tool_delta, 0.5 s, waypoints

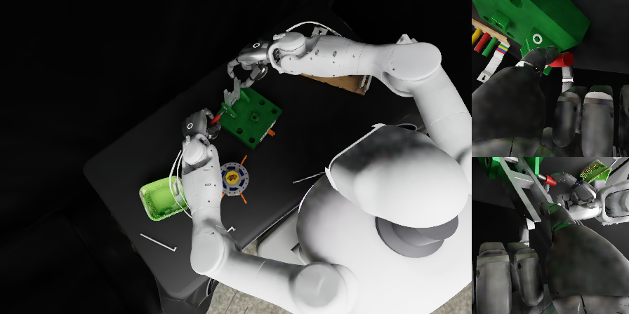R 0 1002 463, -37 86 -34, 67 0 -74, 35, tips -45 -74 197, -42 -118 197, -22 -78 94, -2 -80 88, 17 -86 79. L -85 1117 361, 37 87 34, -67 0 74, 13, tips -48 85 188, -48 108 189, -27 82 91, -7 83 86, 12 89 76. Camera 1208, -1 98 20, 100 1 0

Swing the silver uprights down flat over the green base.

R502505502500500500503t500500500i500500500 L500500500500500500487t500500500i500500500
